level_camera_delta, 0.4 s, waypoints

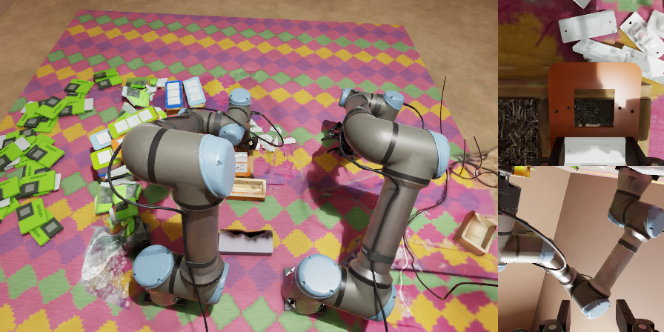R 296 817 628, -87 -19 -45, 38 31 -87, 44. L -16 993 713, 1 100 -1, 100 -1 1, 56. Camera 1062, 2 84 55, 100 -2 0

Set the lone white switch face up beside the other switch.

R500500500500500500500 L499504501500500500459
